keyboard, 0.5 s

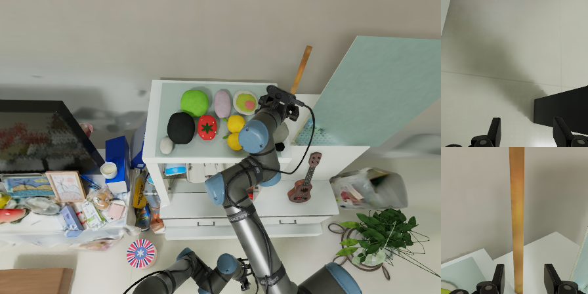R 279 647 572, 52 36 77, 84 -6 -54, 43. L 236 1361 52, 43 89 -14, 13 -21 -97, 55. Camera 1774, 7 86 50, 100 -8 0

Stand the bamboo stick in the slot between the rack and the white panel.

esc
